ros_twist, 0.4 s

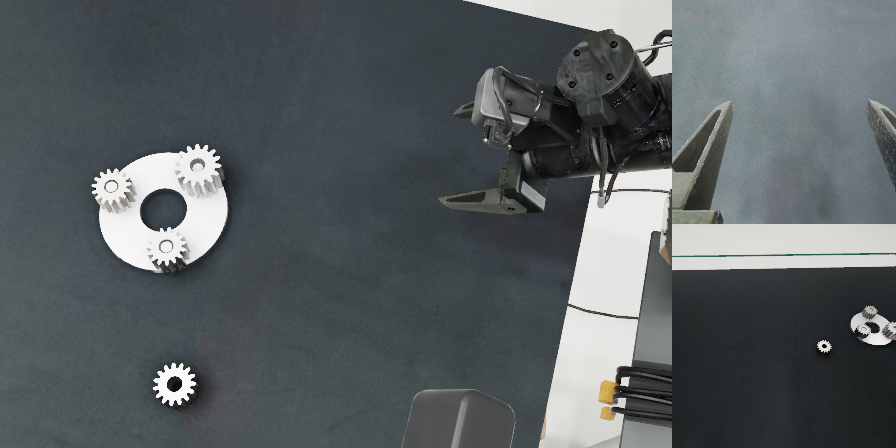R 236 0 148, 76 -1 -65, 6 -100 8, 80. Camera 258 347 808, 10 -36 -93, -96 -27 0

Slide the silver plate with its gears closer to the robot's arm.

twist: {linear: {x: 0.138, y: 0.029, z: -0.026}, angular: {x: -0.22, y: 0.37, z: 0.45}}
gripper: {position: 0.080}
